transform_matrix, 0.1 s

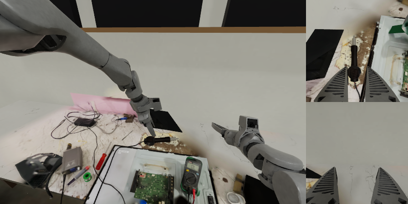R 529 -356 203, 91 -19 -38, -21 -98 0, 119. L 580 19 131, 14 -30 -94, -99 -8 -12, 54. Base. Camera 45 23 627, 87 -1 -50, -1 -100 0
right matrix: 0.369 -0.206 0.906 0.529 -0.074 -0.979 -0.192 -0.356 0.927 0.004 -0.376 0.203; gripper: 0.119
left matrix: 0.045 -0.989 0.138 0.580 -0.950 -0.085 -0.300 0.019 0.308 -0.118 -0.944 0.131; gripper: 0.054
base: 0.000 0.000 0.000

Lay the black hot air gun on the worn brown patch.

done
